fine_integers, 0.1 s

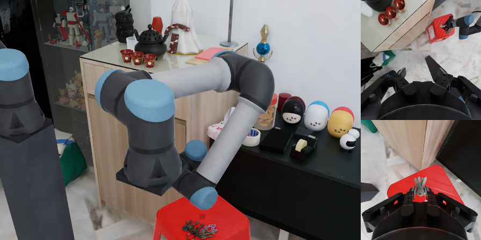R 374 -175 98, 33 22 -92, 63 -78 4, 26. L 326 256 749, -3 0 -100, -64 -77 2, 85. Camera -674 -705 1048, 77 43 -48, 48 -87 0
37355,-17485,9813,-28038,-10080,-6073,2595,32646,25557,74941,29441,-10647,-380,8494

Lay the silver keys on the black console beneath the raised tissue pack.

37775,-17510,11005,-27967,-8764,-7520,0,32640,25561,74931,29441,-10647,-384,8495
